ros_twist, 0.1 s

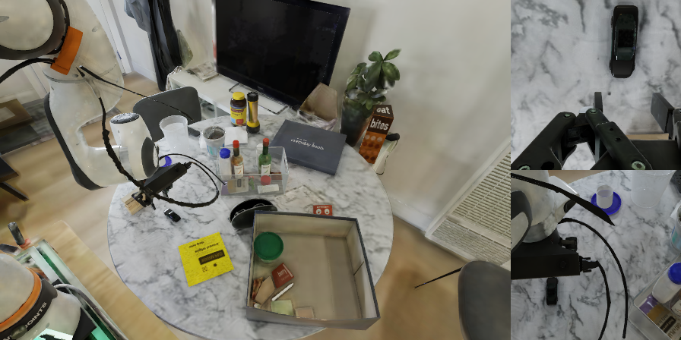R 378 124 43, 0 0 -100, -100 3 0, 51. Camera 135 -456 736, 58 41 -70, 59 -81 1

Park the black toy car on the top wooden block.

twist: {linear: {x: 0.005, y: -0.064, z: -0.005}, angular: {x: 0.00, y: 0.00, z: 0.03}}
gripper: {position: 0.052}
